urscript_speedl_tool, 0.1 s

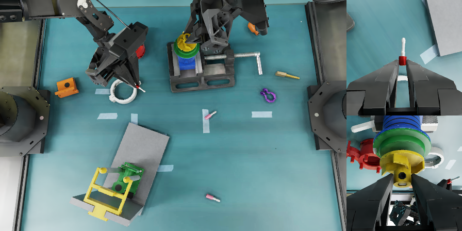R 29 511 316, -51 86 -4, 9 0 -100, 18. L -110 565 218, 38 81 -45, -55 -20 -81, 7. Camera 673, -2 97 23, 100 2 0

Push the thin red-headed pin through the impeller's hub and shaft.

speedl(in_tool([0.000, 0.000, 0.000, 0.00, 0.00, 0.00]), a=5) # right
rq_move(237) # right
speedl(in_tool([0.043, -0.085, -0.042, 0.30, 0.11, -0.61]), a=5) # left
rq_move(255) # left
